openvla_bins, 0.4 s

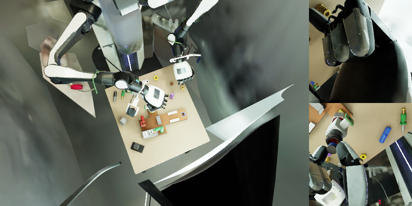R -11 -4 1352, 15 -14 98, -93 -34 9, 15, tips 44 94 64, 45 52 70, 22 75 5, 35 74 -9, 46 75 -28. L 160 -152 1523, -29 29 91, 19 95 -25, 26, tips 39 -100 72, 39 -48 74, 22 -73 14, 36 -74 -2, 51 -73 -16. Camera 1452, 0 -28 -96

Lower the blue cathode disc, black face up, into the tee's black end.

128 128 128 128 128 128 12 128 128 128 128 128 128 128 128 128 128 128 128 128 128 128 126 127 137 128 137 131 87 128 128 128 128 128 128 128 128 128 128 128 128 128 128 128
